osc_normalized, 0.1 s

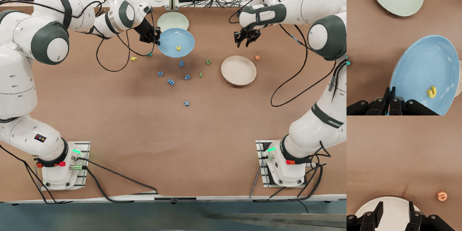R 591 -389 103, -2 -1 -100, 6 -100 1, 46. L 572 83 145, 0 -52 -85, -1 -85 52, 6. Camera -264 29 1087, 40 -2 -92, -2 -100 1

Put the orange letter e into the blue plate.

[0.004, -0.127, -0.056, 0.001, 0.000, -0.029, -0.05, 0.000, 0.000, 0.000, 0.000, 0.000, 0.000, 0.99]
